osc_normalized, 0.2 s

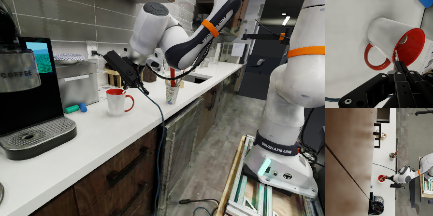R 574 152 350, 54 -19 -82, 84 7 53, 2. Camera 91 629 554, 47 -78 -40, -83 -55 9

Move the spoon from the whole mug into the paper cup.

[-0.085, -0.008, 0.180, 0.000, 0.000, 0.000, 1.00]
